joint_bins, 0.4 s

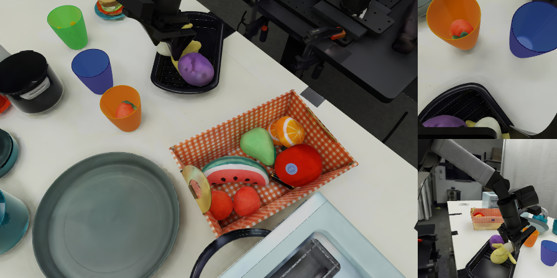R joints -25 125 95 -34 -14 -26, 447 -180 67, 48 5 -87, 8 -100 -1, 62. Camera 698 233 556, -31 -34 -89, -75 66 1

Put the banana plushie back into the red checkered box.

128 127 127 129 128 128 75
